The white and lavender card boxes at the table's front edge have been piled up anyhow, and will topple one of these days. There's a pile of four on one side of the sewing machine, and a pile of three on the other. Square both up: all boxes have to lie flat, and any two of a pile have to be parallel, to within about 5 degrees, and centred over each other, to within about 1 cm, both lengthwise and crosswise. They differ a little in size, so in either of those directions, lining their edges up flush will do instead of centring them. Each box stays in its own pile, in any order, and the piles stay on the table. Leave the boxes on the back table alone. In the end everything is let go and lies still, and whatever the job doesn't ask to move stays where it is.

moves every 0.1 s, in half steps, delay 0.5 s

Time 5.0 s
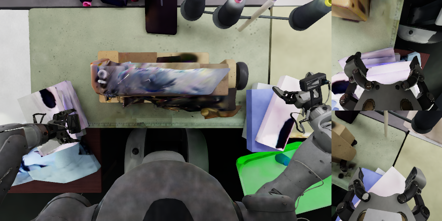C594 R615685265474560576594499533121e596669153 L407706212541591508517501401121e375608146

L498500496
L500500498
hold
L518500505
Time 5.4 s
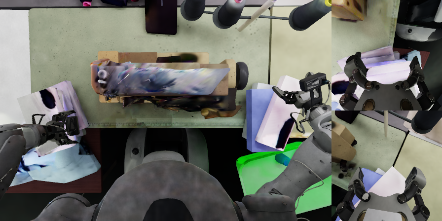C594 R615685265474560576594499533121e596669153 L406706211541591506513500401121e374606147

L534500510
L543514526500500504485
L538528538497498512485e481518557
L534540542495498516468e478516579
L532544548497498516476
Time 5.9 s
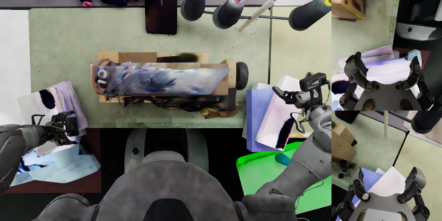C594 R615685265474560576594499533121e596669153 L405706211540591505513500401121e374606148

L522540539497500514485
L509548532497502516491
L497556532497502516493
L495540516497502512495
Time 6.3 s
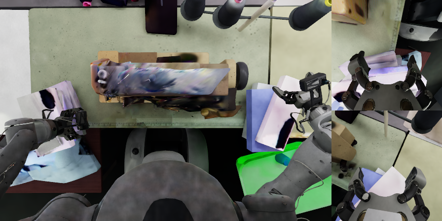C594 R615685265474560576594499533121e596669153 L412710216535594505515499401103e372607156

L486516497
L475504487e499498484
L471502483498502500500e497502470
L473498487500504500500
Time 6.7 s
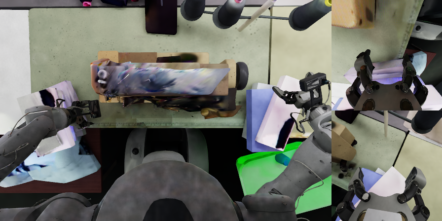C594 R615685265474560576594499533121e596669153 L415719225525597505517501401081e369606175

L479498487502506500500
L479502483500508500500
L485502485500506500500
L488502493
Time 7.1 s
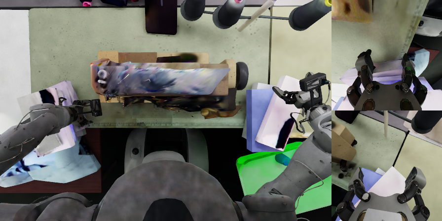C594 R615685265474560576594499533121e596669153 L412723224521598503515500401078e370605180

L490500494500502502500
L490500492500504500500
L490500492500504500500
L488502493500504500500
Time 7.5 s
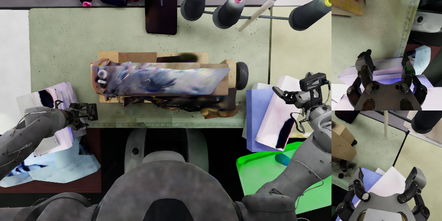C594 R615685265474560576594499533121e596669153 L408723221522598502510500400078e369606175

L488502493500504502500
L486502491500504502500
L490500494
L496502498
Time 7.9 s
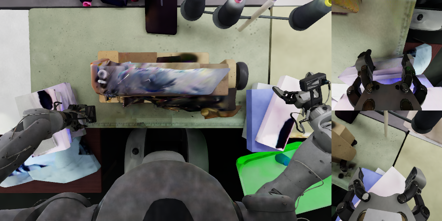C594 R615685265474560576594499533121e596669153 L406723220522598502507500400078e369607172

hold
hold
hold
hold
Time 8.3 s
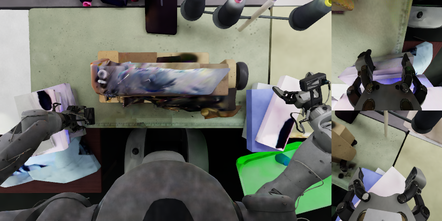C594 R615685265474560576594499533121e596669153 L405723219522598502504501400078e369607170

L516500505
L532500507
L551490486502488496504
L554482462504474492500
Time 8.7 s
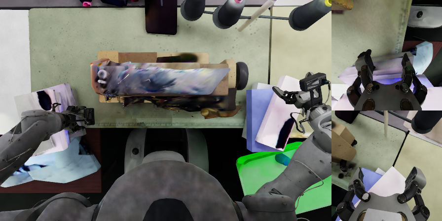C594 R615685265474560576594499533121e596669153 L405723219522598501504501400078e369607170

L538486466502482492500
L532484465502480492507
L534480456506470492507e533534381
L532484463504476492505e531532401
L530484467504476490506
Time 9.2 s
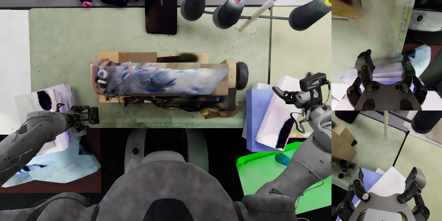C594 R615685265474560576594499533121e596669153 L411722217522598504511502401080e370607169

L524480459508468492505
L521482443506462490509e582510368
L517484443507462488507e598506370
L508488448507460488509
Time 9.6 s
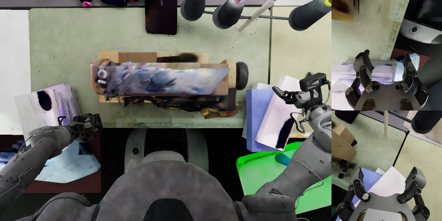C594 R615685265474560576594499533121e596669153 L418719209525596510528503404087e374611151

L504492448507460486506
L494496448505462488508e614488417
L490500446505462488506e624494424
L486502453507458486509
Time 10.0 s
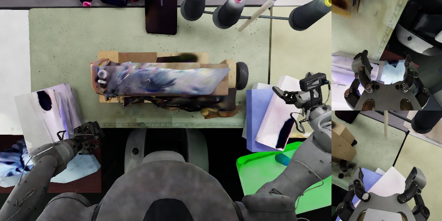C594 R615685265474560576594499533121e596669153 L424716200527594520548505413095e385613130

L482506449505460486506
L474508449505462488508e595494470
L470508449505462488506e597506474
L462508460505460488507
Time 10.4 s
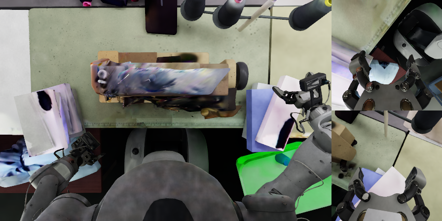C594 R615685265474560576594499533121e596669153 L426715191528591532570503429105e405610112

L458508466505462486500
L449510482503462486500e530526497
L440510495501462486500e518540501
L433510521503464486500
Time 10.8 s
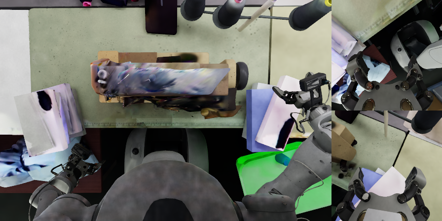C594 R615685265474560576594499533121e596669153 L424716182527586543587498450114e423608104

L429512527503466486500
L453508522502480492500
L479502523
L495498532
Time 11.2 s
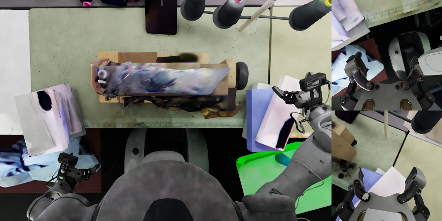C594 R615685265474560576594499533121e596669153 L416717178522583551596489476119e432610103

L494496538
L494496540e492528508
L496498538e494530508
L496496542
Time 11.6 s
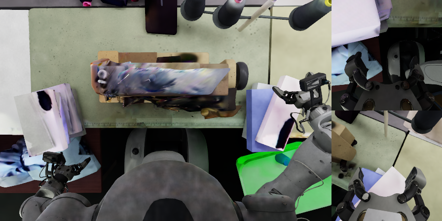C594 R615685265474560576594499533121e596669153 L406719182519581555598481495119e429617104

L498496538
L503496532
L505496528
L503496520
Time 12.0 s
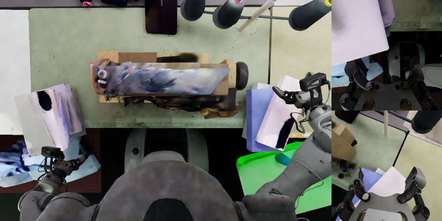C594 R615685265474560576594499533121e596669153 L405719188519582555598481495119e426620105

L501496518
L501496518
L501496520
L503496518e504516504
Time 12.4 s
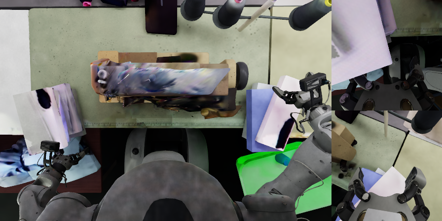C594 R615685265474560576594499533121e596669153 L404719193518582555598481495119e424623107

L503496518e504516504
L501494520
L499494514
L500494510
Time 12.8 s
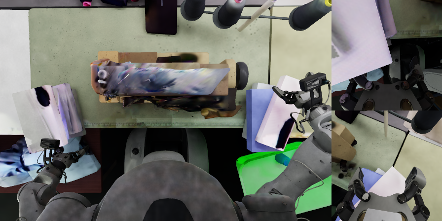C594 R615685265474560576594499533121e596669153 L404719196518582555598481495119e423625107

L500496508
L500496508
L500496508
L500496506
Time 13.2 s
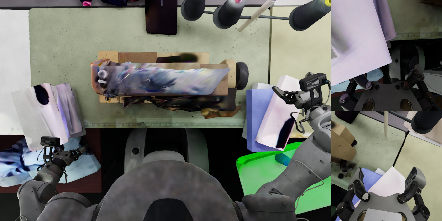C594 R615685265474560576594499533121e596669153 L405719198519581555598481495119e424627108

L500496506
L500496504
hold
hold
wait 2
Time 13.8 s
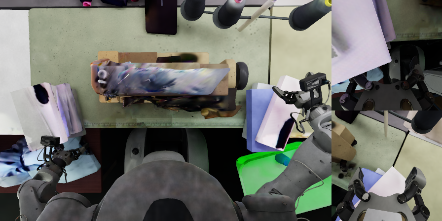C594 R615685265474560576594499533121e596669153 L405719198519581555598481495119e423627108

L503500484
L507500468
L510504454
L512502455
L484498449498508502500
L458492448498514506500
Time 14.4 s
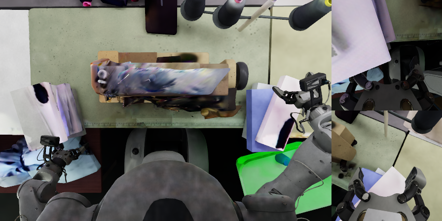C594 R615685265474560576594499533121e596669153 L405718199519581556598481494119e424626108

L436492447498516508500
L438492449498518508500
L436494451498518508500
L434498459498518506500e437468513
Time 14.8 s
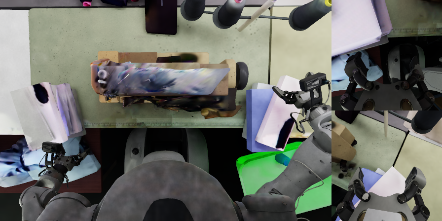C594 R615685265474560576594499533121e596669153 L406718192519580556598481493119e427623106

L430500465498520506500e423464521
L432502461494522508500
L429502475494524508500
L424502493496528508500e412476544
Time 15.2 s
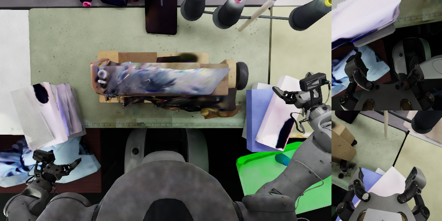C594 R615685265474560576594499533121e596669153 L395716182523581554597486481119e423620106

L440502501496524506500e418468546
L448506508494524506500
L445506520494530506500
L457502522496522506500e440482553
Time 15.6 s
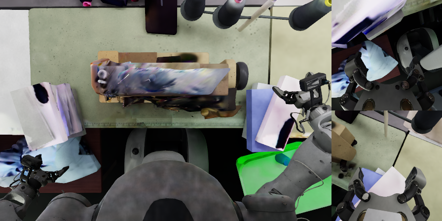C594 R615685265474560576594499533121e596669153 L382715175527582550594490466119e410615110

L461504528496522506500e441482557
L457508528492528506500
L459504530494524506500
L460504534496522506500
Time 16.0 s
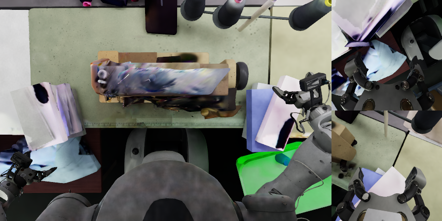C594 R615685265474560576594499533121e596669153 L368715177532584544586494449119e395611119

L456506538496526506500
L460504540498524506500
L464506540496524508500
L462508544496526508500
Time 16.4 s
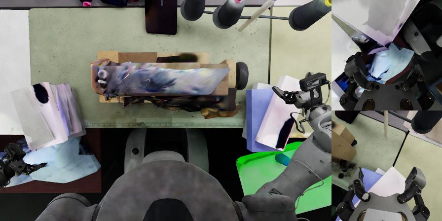C594 R615685265474560576594499533121e596669153 L359716183535586536576496435119e383609132

L466504546498524506500
L474506547496522508500
L481508555494524510500
L487506561498524508500
